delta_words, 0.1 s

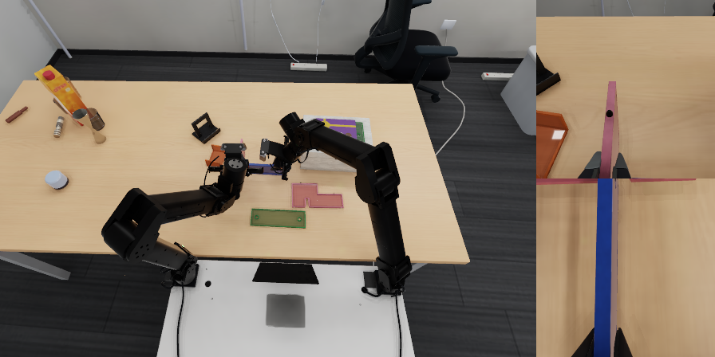R 8 857 560, -51 86 4, 8 0 100, 8. L -107 783 555, 6 35 93, 100 -1 -6, 6. Camera 905, -1 86 51, 100 2 0

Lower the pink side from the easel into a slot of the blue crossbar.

R right 1 down 2 near 1 tipaway 0 close 8 L down 13 near 2 tipnear 1 cw 1 tipleft 1 close 6
